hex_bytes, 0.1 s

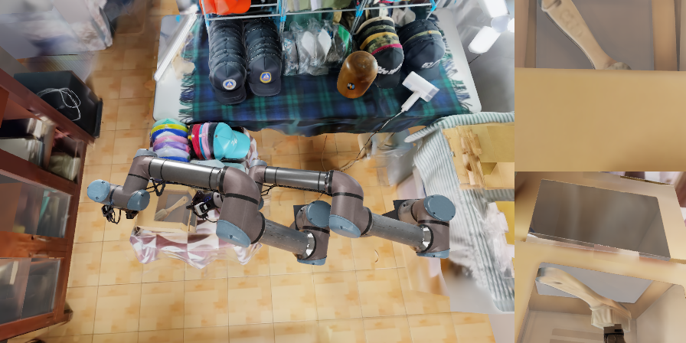R -310 1246 234, -83 54 -11, 13 0 -99, 0. L -529 1235 234, 6 100 0, -4 0 -100, 0. Camera 1456, 0 95 31, 100 0 0

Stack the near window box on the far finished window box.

81D7F67C8800800800FEB7F08017CE800800800FFF
